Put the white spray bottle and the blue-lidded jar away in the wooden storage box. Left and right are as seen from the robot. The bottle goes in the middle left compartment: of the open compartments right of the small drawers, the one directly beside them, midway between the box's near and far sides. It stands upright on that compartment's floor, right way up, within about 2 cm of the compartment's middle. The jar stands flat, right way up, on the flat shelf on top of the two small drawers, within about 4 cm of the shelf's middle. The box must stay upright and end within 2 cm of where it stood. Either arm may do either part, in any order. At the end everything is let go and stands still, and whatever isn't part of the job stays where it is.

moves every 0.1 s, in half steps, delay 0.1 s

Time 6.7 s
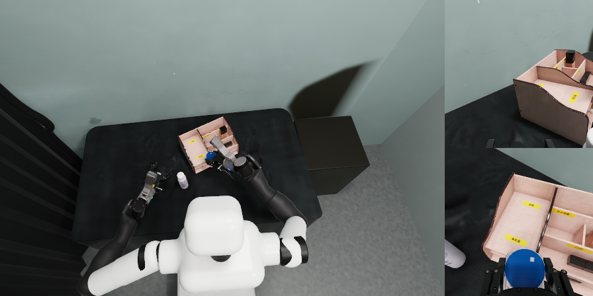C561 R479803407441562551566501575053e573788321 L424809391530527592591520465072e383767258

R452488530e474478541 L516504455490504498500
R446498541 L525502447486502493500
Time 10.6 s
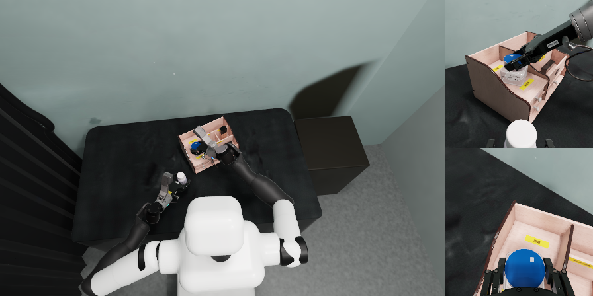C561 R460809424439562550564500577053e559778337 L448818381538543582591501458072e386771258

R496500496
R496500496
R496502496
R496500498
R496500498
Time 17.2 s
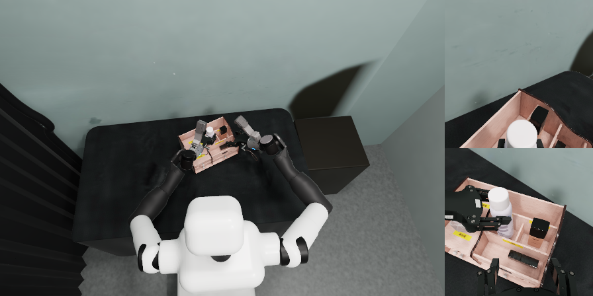C561 R507796428439561550564501577071e593766330 L483802438537543582591501458044e413782318

L502518498
L502518498
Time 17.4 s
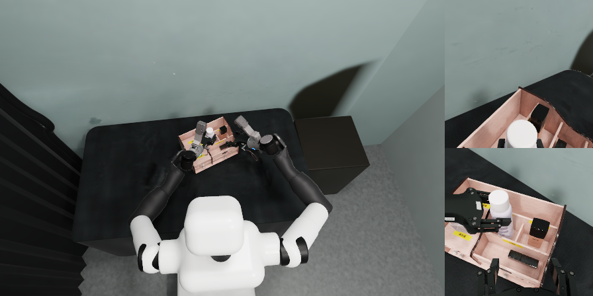C561 R507796428439561550564501577071e593766330 L483803438537543582591501458044e413783318

L500518498
L500514500
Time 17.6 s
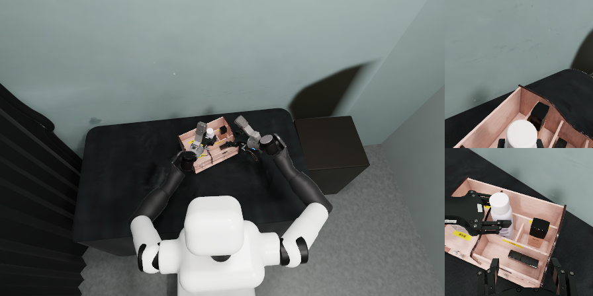C561 R507796428439561550564501577071e593766330 L483805438538543582591501458044e414783317

L500508500
hold
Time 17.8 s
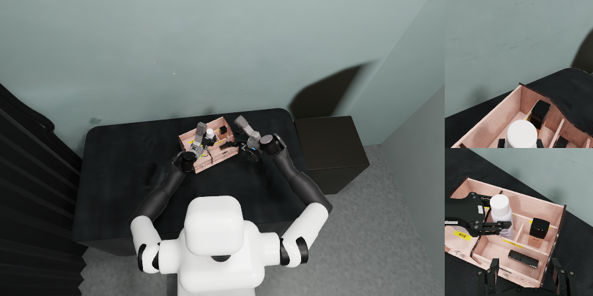C561 R507796428439561550564501577071e593766330 L483806438537544582591501458044e414783317

hold
hold
L502502498500500500529
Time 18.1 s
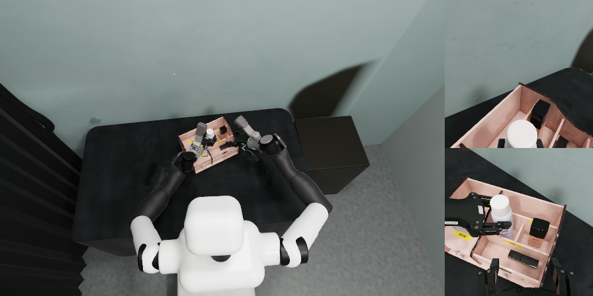C561 R507796428439561550564501577071e593766330 L483806438537544582591501458044e414783317

L500500498500500500529
L500500500500500500525
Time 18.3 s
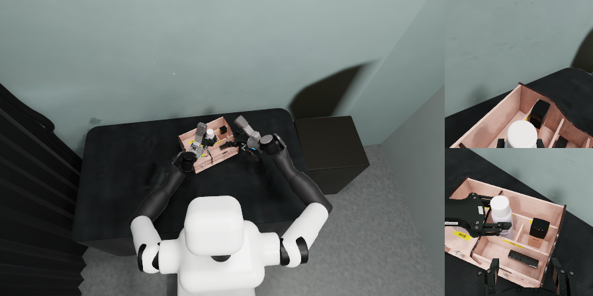C561 R507796428439561550564501577071e593766330 L483806438538543582591501458064e414783317

L498502500500500500508
hold
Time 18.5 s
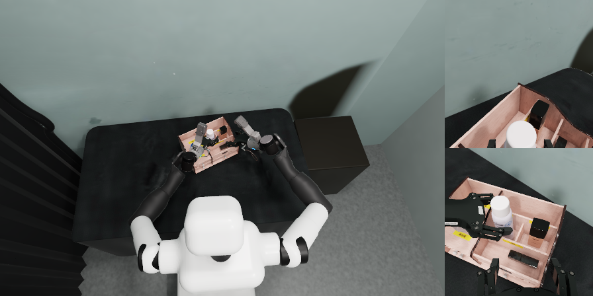C561 R507796428439561550564501577071e593766330 L483806438538543582591501458071e414783317

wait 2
L489480481
L482458463
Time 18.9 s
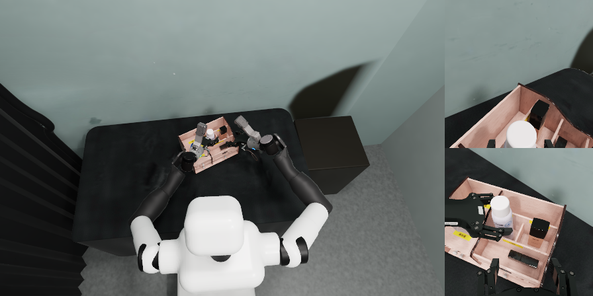C561 R507796428439561550564501577071e593766330 L483806437538544582591500458071e413783317

L476434449
L475426441
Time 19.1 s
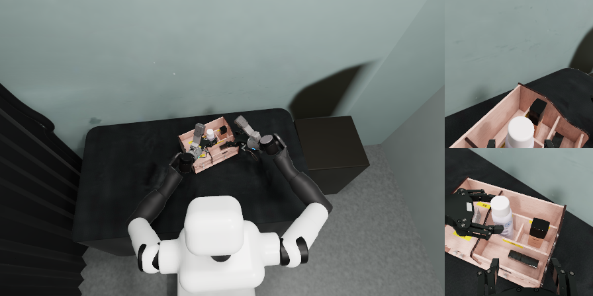C561 R507796428439561550564501577071e593766330 L481801433538544582591500458071e410783314

L484452465
L494482490
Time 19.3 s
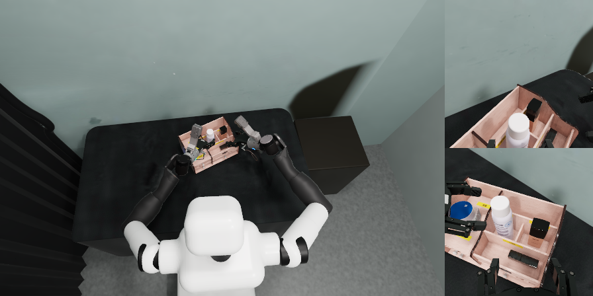C561 R507796428439561550564501577071e593766330 L478794428538544582591501458071e407783311

hold
hold
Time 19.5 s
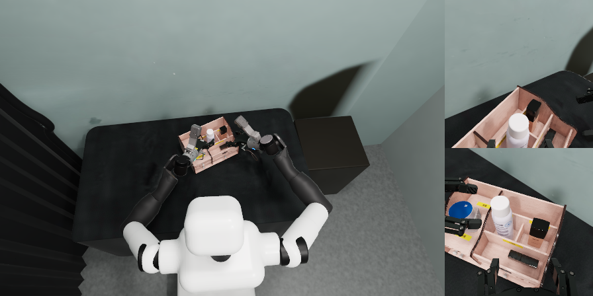C561 R507796428439561550564501577071e593766330 L478793427538543582591501458071e406783311

hold
hold
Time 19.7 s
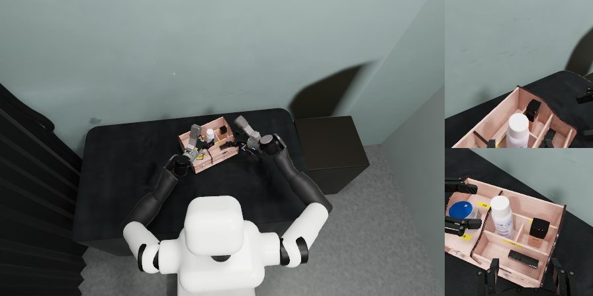C561 R507796428439561550564501577071e593766330 L478793427538543582591501458071e406783311

hold
hold
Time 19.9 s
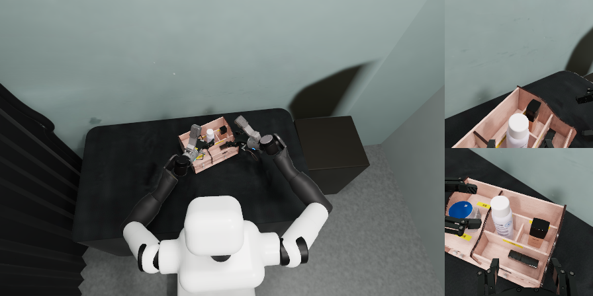C561 R507796428439561550564501577071e593766330 L478793427538543582591501458071e406783311

hold
hold
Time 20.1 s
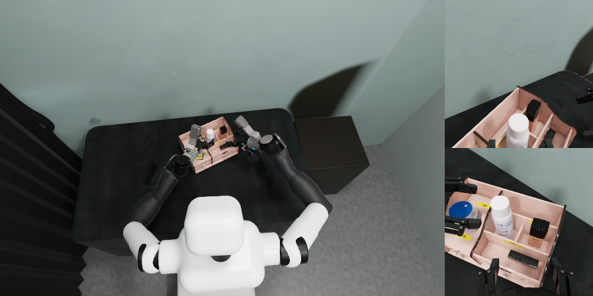C561 R507796428439561550564501577071e593766330 L478793427538543582591501458071e406783311

hold
hold
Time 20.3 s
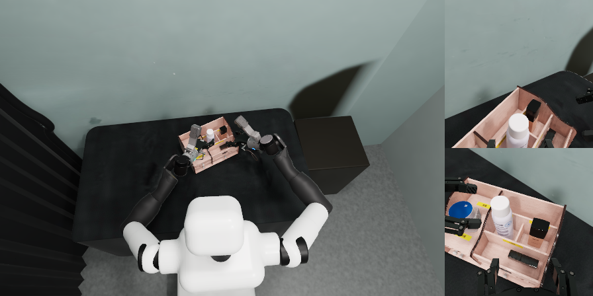C561 R507796428439561550564501577071e593766330 L478793427538543582591501458071e406783311

hold
hold
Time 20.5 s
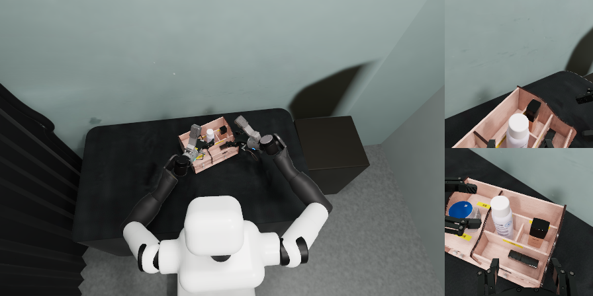C561 R507796428439561550564501577071e593766330 L478793427538543582591501458071e406783311

done
